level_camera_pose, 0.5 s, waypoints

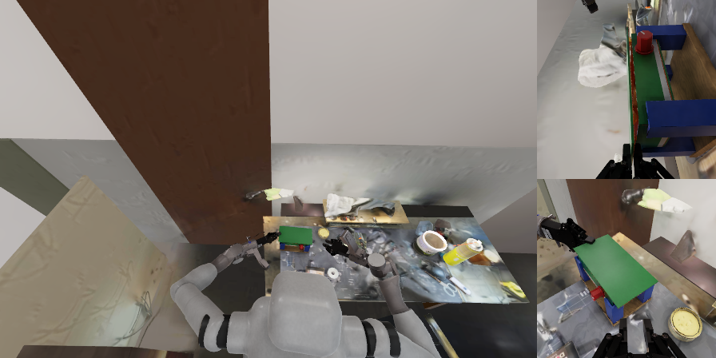R 284 1036 458, -64 50 58, 67 0 74, 19. L 50 1099 542, 91 0 41, -1 100 0, 3. Camera 1197, -1 76 65, 100 1 0
R571759365436550558567500574019 L512775386591500541499600500003

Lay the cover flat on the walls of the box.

R571759365436549558567500574019 L512776386591500542499600500000
